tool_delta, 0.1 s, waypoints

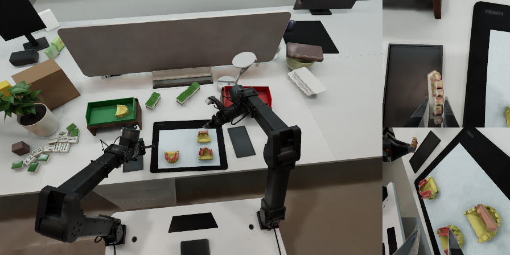R 61 735 474, -78 62 -12, 37 60 71, 31. L -258 812 406, -5 85 53, 99 -4 16, 15. Camera 887, -1 84 54, 100 2 0

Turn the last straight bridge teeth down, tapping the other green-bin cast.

R500500500500500500499 L502524481490521521495
